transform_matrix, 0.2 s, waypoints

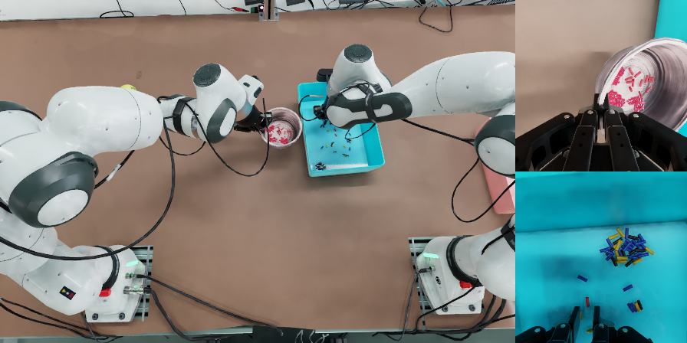R 484 -194 29, -3 2 -100, -2 -100 -2, 19. L 418 47 113, 2 -35 -94, 6 -93 35, 6. Camera -20 55 1069, 30 1 -96, -3 -100 -2
right matrix: 0.999 -0.018 -0.028 0.484 -0.018 -1.000 0.025 -0.194 -0.028 -0.024 -0.999 0.029; gripper: 0.019
left matrix: 0.998 0.063 0.022 0.418 0.066 -0.934 -0.350 0.047 -0.001 0.351 -0.936 0.113; gripper: 0.006

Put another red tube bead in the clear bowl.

right matrix: 1.000 0.002 -0.004 0.496 0.002 -1.000 -0.007 -0.194 -0.004 0.007 -1.000 0.017
left matrix: 0.998 0.057 0.022 0.419 0.061 -0.935 -0.350 0.046 0.000 0.351 -0.936 0.112; gripper: 0.000
